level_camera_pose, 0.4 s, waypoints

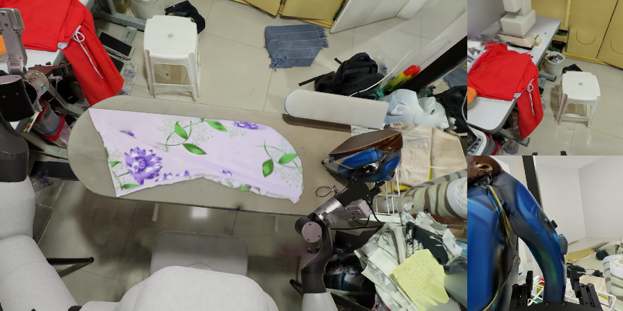R 513 748 202, 78 -22 59, 63 16 -76, 52. L -416 705 483, -11 62 78, 99 -1 15, 32. Camera 863, 11 94 32, 99 -12 0
R628687301578478559563516424052 L396676371489562578599499515032

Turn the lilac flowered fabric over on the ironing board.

R613689293573479565568511428030 L404687358492576565596488526032
